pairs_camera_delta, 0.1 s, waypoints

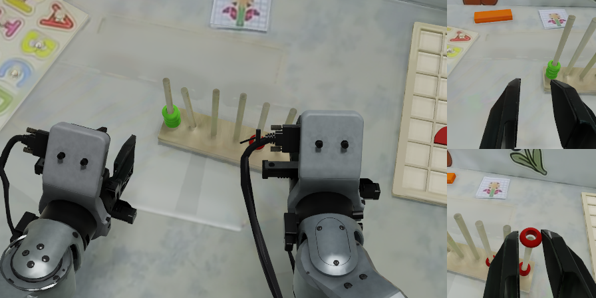R 88 -22 640, 2 -71 71, 100 3 -1, 17. L -108 -9 668, 27 -67 70, 95 28 -10, 26. Camera 711, 0 -35 -94

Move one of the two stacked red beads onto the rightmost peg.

R: position x=+0 y=+2 z=+3 rotation rx=-0.5 ry=+0.2 rz=-0.2 grip=-13 | L: position x=+0 y=+0 z=+0 rotation rx=+0.0 ry=+0.0 rz=-0.2 grip=-1
